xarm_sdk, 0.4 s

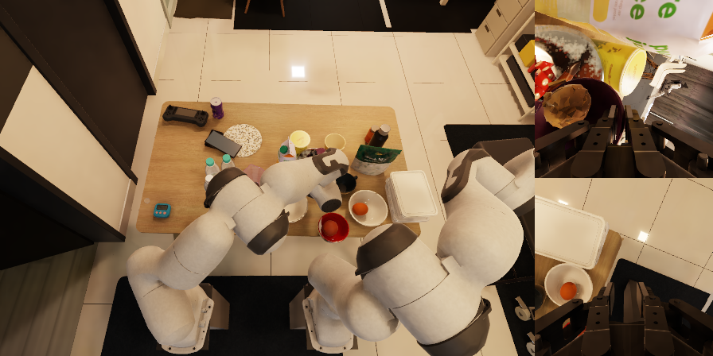R 242 -635 364, 1 -1 -100, -93 -37 0, 26. L 574 -227 159, 89 5 -46, 41 36 84, 9. Camera -97 -11 1257, 45 -2 -89, 0 -100 2
right.set_servo_cartesian([241.9, -634.9, 364.3, -179.8, -0.5, -68.1])
right.set_gripper_position(260)
left.set_servo_cartesian([574.4, -226.9, 159.3, 118.5, 17.7, 102.4])
left.set_gripper_position(87)

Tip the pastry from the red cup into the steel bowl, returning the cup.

right.set_servo_cartesian([241.8, -634.9, 364.2, -179.8, -0.5, -68.1])
right.set_gripper_position(262)
left.set_servo_cartesian([562.8, -219.8, 153.1, 111.8, 23.3, 99.7])
left.set_gripper_position(0)
